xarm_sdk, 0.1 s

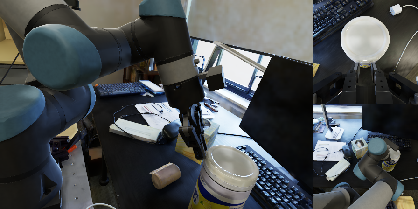R 344 -153 220, 31 -34 -89, -74 -68 0, 23. Camera 85 -367 448, 48 77 -41, 87 -46 14
arm.set_servo_cartesian([344.3, -153.0, 219.9, -180.0, -27.7, -47.4])
arm.set_gripper_position(230)

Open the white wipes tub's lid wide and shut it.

arm.set_servo_cartesian([344.6, -152.8, 219.9, -180.0, -27.7, -47.5])
arm.set_gripper_position(208)
